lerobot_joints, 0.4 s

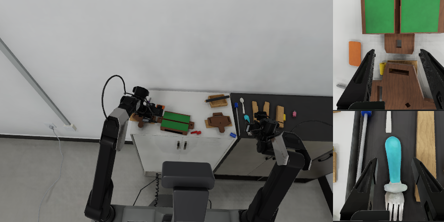R joints -11 116 -40 -49 8 -4, 458 -398 48, 87 -3 -50, -4 -100 -1, 45. L joints -16 135 -115 43 -27 85, 466 119 59, 22 -55 -81, -91 17 -37, 56. Camera -84 50 927, 56 2 -83, 3 -100 0
{"right_j1.pos": -11.4, "right_j2.pos": 115.7, "right_j3.pos": -40.0, "right_j4.pos": -48.6, "right_j5.pos": 7.6, "right_j6.pos": -4.1, "right_grip.pos": 42, "left_j1.pos": -16.0, "left_j2.pos": 135.3, "left_j3.pos": -115.3, "left_j4.pos": 42.8, "left_j5.pos": -27.5, "left_j6.pos": 84.9, "left_grip.pos": 53}

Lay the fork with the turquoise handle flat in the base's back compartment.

{"right_j1.pos": -11.8, "right_j2.pos": 116.7, "right_j3.pos": -40.3, "right_j4.pos": -49.2, "right_j5.pos": 8.1, "right_j6.pos": -4.3, "right_grip.pos": 42, "left_j1.pos": -16.0, "left_j2.pos": 135.2, "left_j3.pos": -115.1, "left_j4.pos": 42.7, "left_j5.pos": -27.5, "left_j6.pos": 85.0, "left_grip.pos": 53}
